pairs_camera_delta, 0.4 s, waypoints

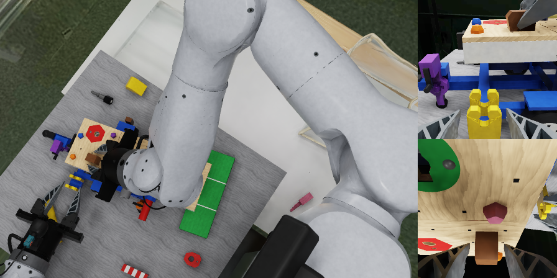R -230 41 1003, -67 -8 74, -35 91 -22, 27. L -293 108 1059, 33 -82 46, 94 34 -8, 37. Camera 1240, 0 -23 -97

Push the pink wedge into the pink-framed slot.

R: position x=+33 y=+2 z=-26 rotation rx=-3.1 ry=+2.6 rz=+1.3 grip=+1 | L: position x=-8 y=+22 z=-12 rotation rx=+0.0 ry=+0.0 rz=-0.1 grip=+1
